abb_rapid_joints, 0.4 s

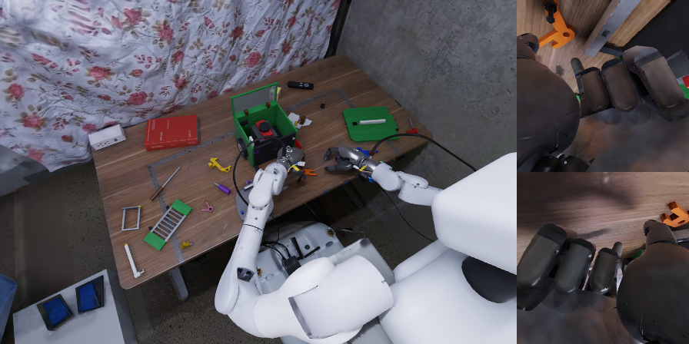R joints -92 -42 -10 -129 -24 -28 -6, 426 -191 32, 27 44 -86, -86 52 0, 39, tips -66 -137 233, -65 -187 232, -25 -142 141, -5 -144 132, 11 -151 128. L joints 45 35 39 -113 47 -6 -31, 429 -61 69, -13 -24 -96, 92 -40 -3, 45, tips -73 138 217, -76 196 221, -35 149 126, -22 154 116, -3 163 109. Camera 30 341 963, 46 -23 -86, -45 -89 0
T_ROB_R: MoveAbsJ [-91.6,-42.0,-10.0,-129.5,-23.6,-27.6,-6.2], vmax, fine, tool0;
T_ROB_R: g_MoveTo 39.1;
T_ROB_R: Set_thumb [-65.7,-137.4,232.8];
T_ROB_R: Set_index [-64.5,-186.8,231.6];
T_ROB_R: Set_middle [-25.0,-142.1,141.5];
T_ROB_R: Set_ring [-5.2,-143.6,131.6];
T_ROB_R: Set_little [11.0,-150.9,127.9];
T_ROB_L: MoveAbsJ [44.9,35.5,39.0,-112.7,46.6,-6.4,-30.9], vmax, fine, tool0;
T_ROB_L: g_MoveTo 44.6;
T_ROB_L: Set_thumb [-73.5,137.6,217.2];
T_ROB_L: Set_index [-76.1,195.6,221.1];
T_ROB_L: Set_middle [-34.9,149.4,125.5];
T_ROB_L: Set_ring [-21.6,153.7,116.2];
T_ROB_L: Set_little [-2.6,162.6,108.5];

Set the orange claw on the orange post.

T_ROB_R: MoveAbsJ [-91.5,-42.0,-10.0,-129.5,-23.6,-27.6,-6.2], vmax, fine, tool0;
T_ROB_R: g_MoveTo 41.8;
T_ROB_R: Set_thumb [-65.6,-137.6,232.7];
T_ROB_R: Set_index [-64.5,-186.7,231.6];
T_ROB_L: MoveAbsJ [39.2,31.2,46.3,-110.7,55.9,-5.3,-34.5], vmax, fine, tool0;
T_ROB_L: g_MoveTo 43.5;
